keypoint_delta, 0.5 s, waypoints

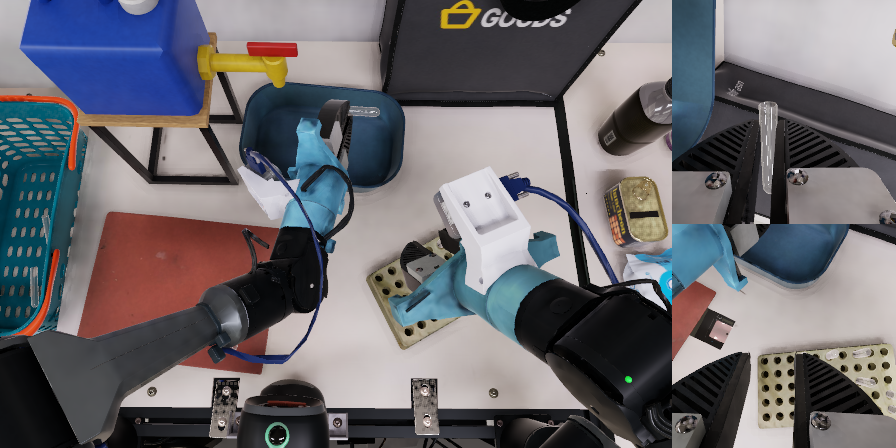R 106 493 116, -28 83 47, 91 8 40, 29. L 8 544 304, 23 20 95, -17 -95 25, 9. Camera 849, 0 96 28, 100 0 0

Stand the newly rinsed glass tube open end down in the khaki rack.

R494468509446470481441483504 L487464511495540494521494495
